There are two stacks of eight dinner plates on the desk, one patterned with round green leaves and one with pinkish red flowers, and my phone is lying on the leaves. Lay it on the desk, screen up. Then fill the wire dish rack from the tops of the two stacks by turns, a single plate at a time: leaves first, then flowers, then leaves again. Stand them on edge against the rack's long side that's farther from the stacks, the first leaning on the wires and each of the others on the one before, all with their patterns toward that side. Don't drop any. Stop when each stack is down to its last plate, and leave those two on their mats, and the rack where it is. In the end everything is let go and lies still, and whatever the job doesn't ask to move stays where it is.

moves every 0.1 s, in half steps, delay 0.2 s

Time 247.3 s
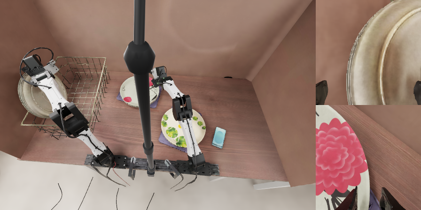C557 R505720456474570567584481552021 L336654401427549548542587475090

L496484480501494506500
L498482482500494504500
L498480482502494504500
L498480482502492504500
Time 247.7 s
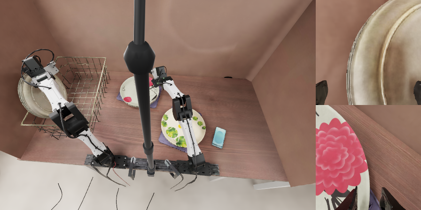C557 R505720456474570567584481552021 L335654401426547548539588474090

L499482484502494504500
L499490490
L498498496
L498506500
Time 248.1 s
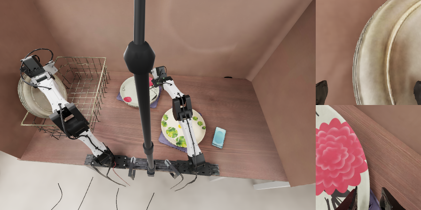C557 R505720456474570567584481552021 L335651399424545547538589475090

L498506502
L498506502
hold
hold
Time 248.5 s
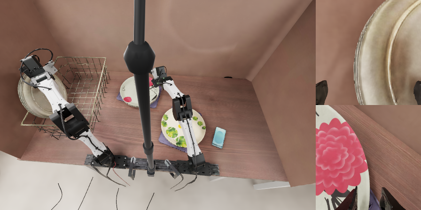C557 R505720456474570567584481552021 L335651399424545547538589476090

L500504502
L500504502
L500504502
hold
R500516500 L515502493
R500530500 L533500483
R502540496 L570490470500508500500
R505554488492500497500 L601470465502516502500
R503554488492500497500 L625464479504532504500
